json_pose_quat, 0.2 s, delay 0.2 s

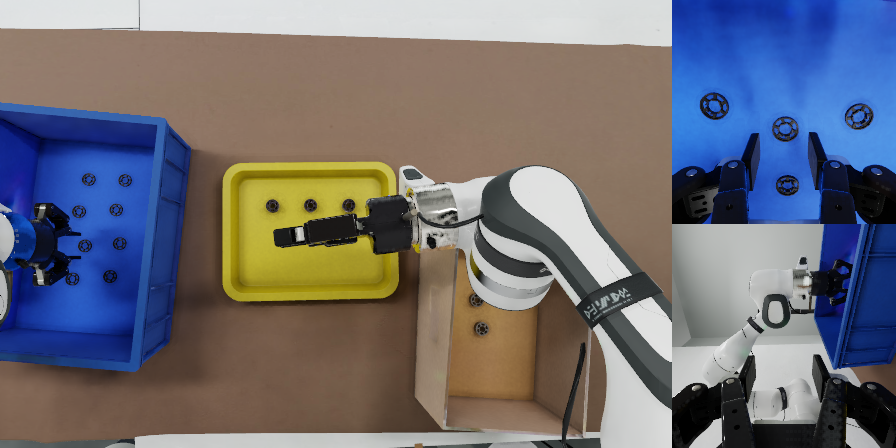R 482 48 296, -13 99 -2, -2 -2 -100, 55. L 481 455 46, -1 0 -100, 100 3 -1, 40. Camera 457 2 862, 8 -4 -100, 0 -100 4
{"right": {"position": [0.482, 0.048, 0.296], "rotation": [0.699, -0.712, -0.041, 0.053], "gripper": 0.055}, "left": {"position": [0.481, 0.455, 0.046], "rotation": [0.001, -0.697, -0.717, 0.004], "gripper": 0.040}}

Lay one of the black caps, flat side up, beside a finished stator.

{"right": {"position": [0.488, 0.070, 0.299], "rotation": [0.707, -0.705, -0.039, 0.043], "gripper": 0.054}, "left": {"position": [0.480, 0.456, 0.046], "rotation": [0.002, -0.697, -0.717, 0.001]}}
